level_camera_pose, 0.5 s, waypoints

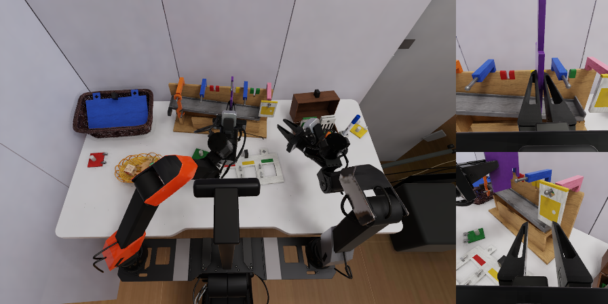R 184 656 484, -67 0 74, 74 0 67, 27. L 12 615 535, 8 -17 98, 100 1 -8, 6. Camera 855, 0 87 50, 100 0 0
R546664371433500574574500567027 L503654384508483598600501492006

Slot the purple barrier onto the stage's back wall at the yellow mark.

R546664371433500574574500567028 L505656402508483598600502492000
